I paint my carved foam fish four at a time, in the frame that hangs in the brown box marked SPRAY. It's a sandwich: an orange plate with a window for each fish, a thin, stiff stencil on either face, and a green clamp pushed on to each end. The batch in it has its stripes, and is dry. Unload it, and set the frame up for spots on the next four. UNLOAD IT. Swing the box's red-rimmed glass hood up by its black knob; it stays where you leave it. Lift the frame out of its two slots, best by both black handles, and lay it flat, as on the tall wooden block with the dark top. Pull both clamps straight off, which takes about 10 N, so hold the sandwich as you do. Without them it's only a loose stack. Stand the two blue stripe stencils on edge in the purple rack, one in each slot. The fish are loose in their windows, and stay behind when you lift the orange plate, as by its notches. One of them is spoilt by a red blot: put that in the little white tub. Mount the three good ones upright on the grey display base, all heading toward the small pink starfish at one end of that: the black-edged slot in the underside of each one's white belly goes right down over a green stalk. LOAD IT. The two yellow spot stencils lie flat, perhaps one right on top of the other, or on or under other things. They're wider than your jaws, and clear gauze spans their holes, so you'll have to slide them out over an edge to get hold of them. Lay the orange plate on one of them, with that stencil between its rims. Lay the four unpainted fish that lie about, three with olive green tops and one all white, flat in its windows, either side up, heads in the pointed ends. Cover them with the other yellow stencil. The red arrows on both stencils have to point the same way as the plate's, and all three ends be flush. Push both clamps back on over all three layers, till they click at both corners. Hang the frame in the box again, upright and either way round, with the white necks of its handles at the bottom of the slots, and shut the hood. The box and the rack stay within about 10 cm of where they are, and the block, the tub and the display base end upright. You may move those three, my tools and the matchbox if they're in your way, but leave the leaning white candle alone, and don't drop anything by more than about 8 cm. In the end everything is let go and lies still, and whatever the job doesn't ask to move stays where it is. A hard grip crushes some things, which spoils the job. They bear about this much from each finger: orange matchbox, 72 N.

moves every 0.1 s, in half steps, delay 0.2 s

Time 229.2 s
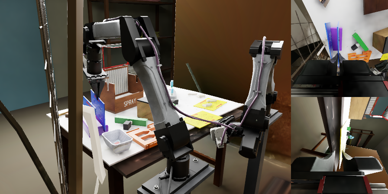C518 R572612479431526567481403518025 L452580473489597523589499546003

L502500501
L502498501
L502498501
L502496501
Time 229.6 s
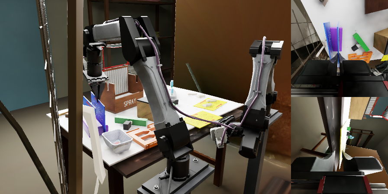C518 R572612479431526567481403518025 L452582473489597523589499546003

L502492501
L502490501
L499488502
L499488502
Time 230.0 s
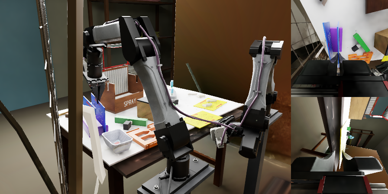C518 R572612479431526567481403518025 L452583473489597523589499546003

L501488503
L501488503
L499490502
L499494502
hold
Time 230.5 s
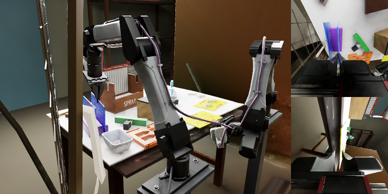C518 R572612479431526567481403518025 L452581473489597524589499546003

R500500504 L499498502500500500522
R498500506 L499498502500500500522
R497500508500502500500 L499498502500500500516
R495498504
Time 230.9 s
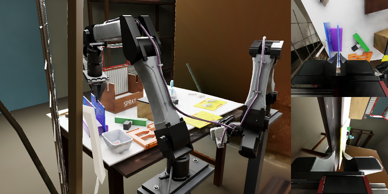C518 R572612479431526568481403517025 L452581473489597524589499546016

R494498506499504502500 L499496502
R494498506499504502500 L499496502
R493498507496506502500 L500496500
R493498507496506502500 L500498500
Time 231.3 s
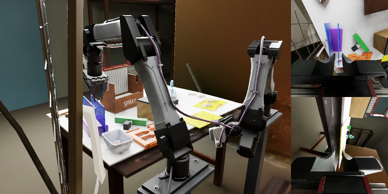C518 R572612482433526569480403517025 L452580473488596524589500546024

R493498507498506503500 L500496500
R493498507499506502500 L500494500
R493498507496506502500 L500492500
R491500506496506502500 L500494500
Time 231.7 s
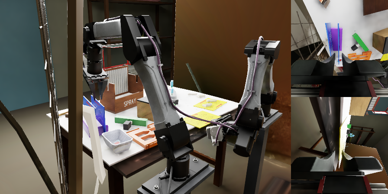C518 R571612484436526572481403517025 L452578473488596525589500546024

R493500503496504502500 L500492500
R493500500 L499494502
R494500498 L499498502
R496500500496502502500 L501502503
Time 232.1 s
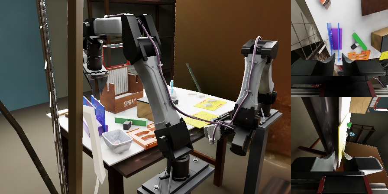C518 R571612486438526574481403518025 L452574473487596525589500546024

R494498501 L499504502
R494498501498502503500 L499508502
R496498500 L499516502495500497500
R495498497 L499526502493500496500
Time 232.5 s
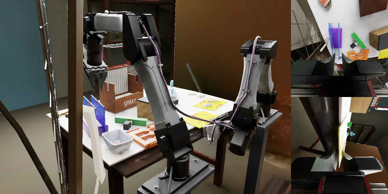C518 R570612487439526574481403519025 L452569473486595527589500546024

R496498495 L499528502493500496500
R496498495 L499528502493500496500
R496498495 L499528502493500496500
R496498495 L499528502493500496500
R496498495 L499528502493500496500
R496498495 L500524500493500496500
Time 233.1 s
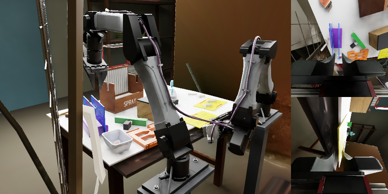C518 R570612487439526575482403518025 L452569473486595527589500546024

R496498495 L500516500
R498498496 L501506498
R498498496
R498498496
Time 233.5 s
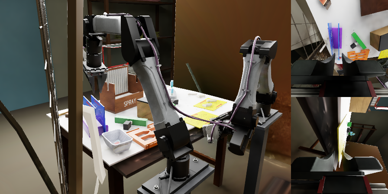C518 R570612487438526574482403519025 L452572473488596524589500546024

hold
hold
hold
hold
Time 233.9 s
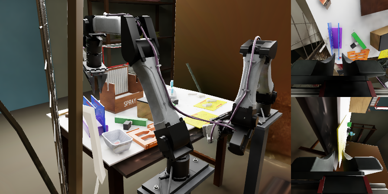C518 R570612486438526574483403519025 L452572473488596524589499546024

R500500500498500499475
R500500500498500499475
R496490495495500504491
R495486492490502505495
R498472489490502505495
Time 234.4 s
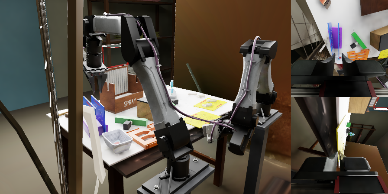C518 R570611486438525574483403518006 L452572473488596524589499546024

R502462489492502502495
R507458490496500500496
R508458491
R510458492498502499500
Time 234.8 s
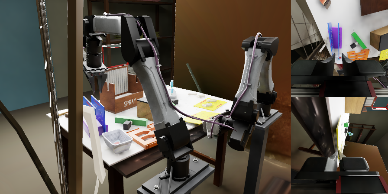C518 R569605486438525574484403519003 L452572473488596524589499546024

R508454491
R498440492
R492424495497498505498
R482394495497496505498
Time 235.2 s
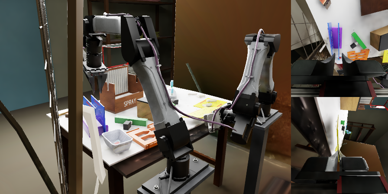C518 R571598486441527576481404519003 L452572473488596524589499546024

R475376498498496506498
R465404503502494504498
R457440508505492503498
R456464510510490499498
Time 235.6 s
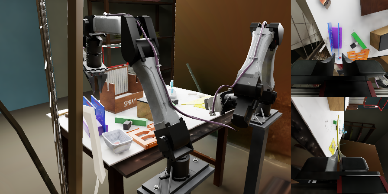C518 R569582485440528575485404524003 L452572473488596524589499546024

R455464511517488496498
R457458515519488496498
R459456519523488494498
R467462522526490493498
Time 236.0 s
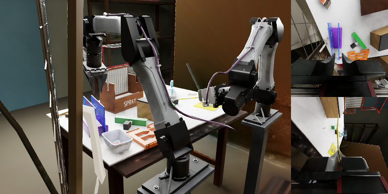C518 R561580485437530572487405528003 L452572473488596524589499546024

R470470524527490491498
R473476523527492491498
R475476524528492490498
R477476525525494490498
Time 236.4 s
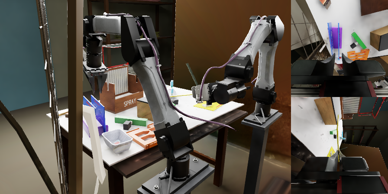C518 R555578486434528569488405528003 L452572473488596524589499546024

R478476526525494490498
R478478526525496490498
R481482526525496487498
R477486525524496489498
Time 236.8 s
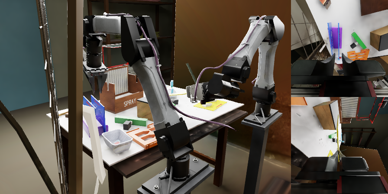C518 R549577487431526568489404526003 L452572473488596524589499546024

R472488525523496491498
R469492525522494488498
R471496526524494485498
R469504523523494484498
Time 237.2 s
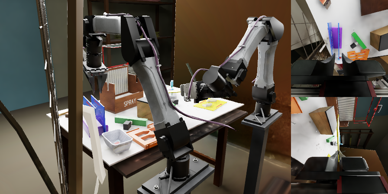C518 R542575489429521567493403523003 L452572473488596524589499546024

R468510520523494484498
R468522517521494485498
R468530517521496485498
R468534517520496487498
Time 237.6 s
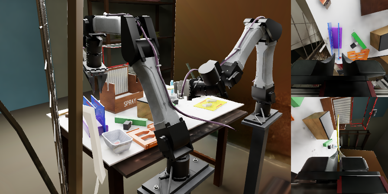C518 R535573492427517566495402520003 L452572473488596524589499546024

R467534514519496489498
R467532514518496490498
R465532513518496490498
R466534512520496491498
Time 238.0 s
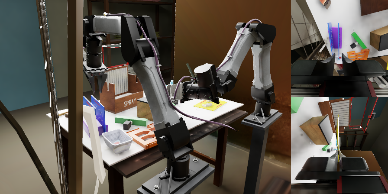C518 R530575493427512567498401516003 L452572473488596524589499546024

R466532509518496495498
R473524504515496491498
R475518503514496493498
R471510500510496499498
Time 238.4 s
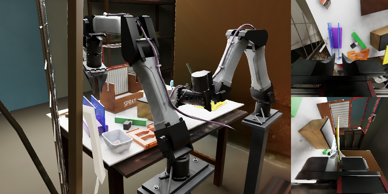C518 R525581496427507568499400510003 L452572473488596524589499546024

R468510498509496501498
R474512500509496497498
R475510498507496497498
R472508499507496500498
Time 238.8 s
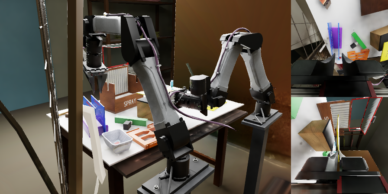C518 R523582497427504569501400507003 L452572473488596524589499546024

R469508499506494502498
R472512499507494500498
R479510499507494497498
R482506495505494496498
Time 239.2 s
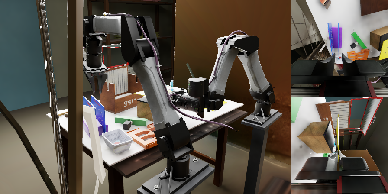C518 R521583497428501569504400506003 L452572473488596524589499546024

R484502495504494498498
R484502495503494499498
R486502496503494499498
R486502496503494499498
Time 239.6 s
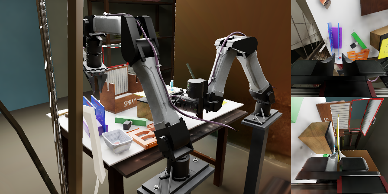C518 R520584497428501569503400505003 L452572473488596524589499546024

R488502497
R492502497
R494500498
hold
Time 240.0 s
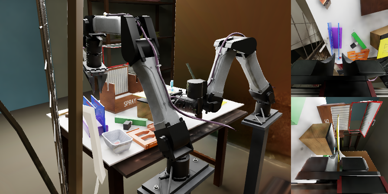C518 R519584497426501568502400504003 L452572473488596524589499546024

hold
hold
hold
R502506501
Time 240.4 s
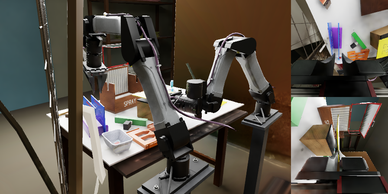C518 R518584497426501567502400504003 L452572473488596524589499546024

R502510501501500498498
R503514502
R503516502503500495498
R503518502502500494498
R503520502503500492498
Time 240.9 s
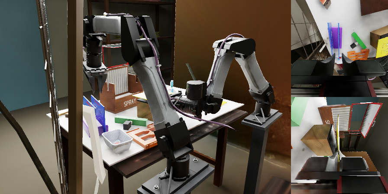C518 R518585497426501567502400503003 L452572473488596524589499546024

R504522500503500492498
R504524500503500492498
R504524500503500492498
R504520500502500494498
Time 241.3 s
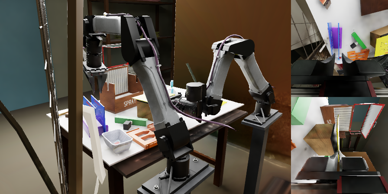C518 R518587497426502567500400502003 L452572473488596524589499546024

R504514500
R504510500
R504508500501500498522
R504506500501500498522
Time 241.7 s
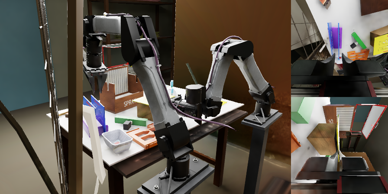C518 R518589497426503567498400502003 L452572473488596524589499546024

R504506500502500497516
R504508500
R504508500
R504506500
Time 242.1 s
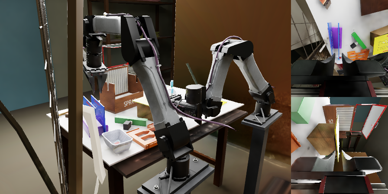C518 R518589497426502567498400501024 L452572473488596524589499546024

R503506502
R503506502
R504506500
R503504502
R502504501
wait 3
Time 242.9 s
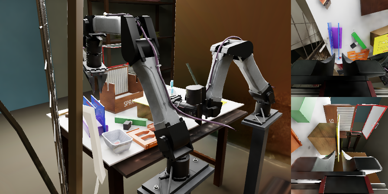C518 R519590497426503567497400501024 L452572473488596524589499546024

hold
R502500489500498500500
R503500481500496500500
R502500471500492500500
R502500461500490500500
R501498465499492502500
R501498469499492502500
R500498474499494502500
R501498472499492502500
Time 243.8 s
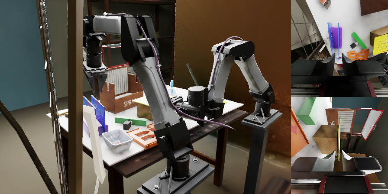C518 R519590493423503564496400500024 L452572473488596524589499546024

R501498472499492502500
R501498472499494502500
R501496472499494502500
R500496474499494502500
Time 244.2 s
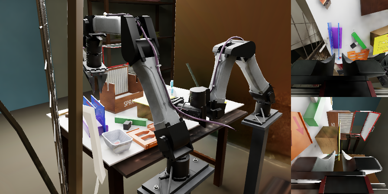C518 R519591490422503562496400500024 L452572473488596524589499546024

R499496480
R497496486
R498496489
R498496489
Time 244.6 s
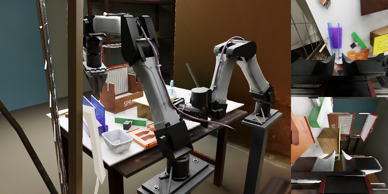C518 R520591488421503561496400500024 L452572473488596524589499546024

R498496489
R498496489
R499496490
R497496493
R498496496
R497496498
R497496498
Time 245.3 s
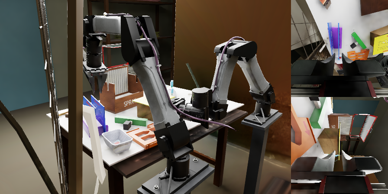C518 R520591487420503560496400500024 L452572473488596524589499546024

R497486501497494498500 L509496501502508501511
R497476505495488492500 L516494501504518505511
R509458513487478487500 L529492495506536509516
R522438521476470485500 L542484494509552513511
R554452530462466478500 L559480490511572516516
